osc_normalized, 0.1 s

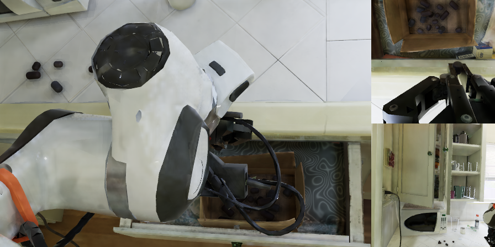R 400 -265 49, 4 -5 -100, 47 88 -2, 13. Camera 174 -311 711, 38 11 -92, -35 -90 -26

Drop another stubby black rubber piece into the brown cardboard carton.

[-0.037, -0.006, -0.150, 0.009, 0.014, 0.001, 1.00]
